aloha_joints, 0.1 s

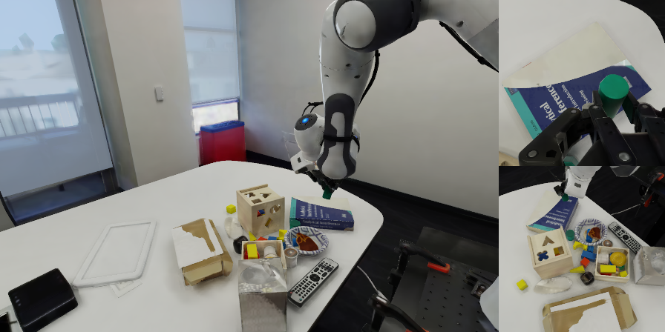R joints 10 48 -39 -121 -29 170 -73, 502 -344 165, -2 -56 -83, -99 9 -4, 29. Camera 155 518 612, 60 -71 -37, -77 -63 -4
[0.181, 0.842, -0.675, -2.115, -0.498, 2.963, -1.279, 0.34]

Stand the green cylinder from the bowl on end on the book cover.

[0.405, 1.237, -0.913, -2.013, -0.556, 3.108, -1.099, 0.00]
